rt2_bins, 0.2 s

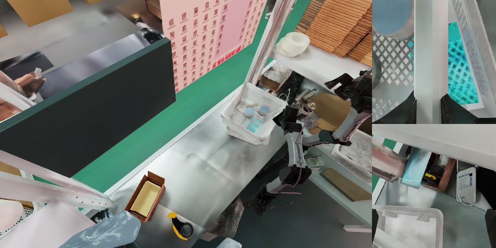R 130 -394 498, 52 -77 -38, -83 -35 -43, 87. L 259 -144 294, 31 -73 -61, -93 -8 -37, 12. Camera 255 707 1260, 36 -36 -86, -71 -70 -1

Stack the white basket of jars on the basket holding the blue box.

0 128 128 128 128 128 128 0 119 92 126 128 127 132 255
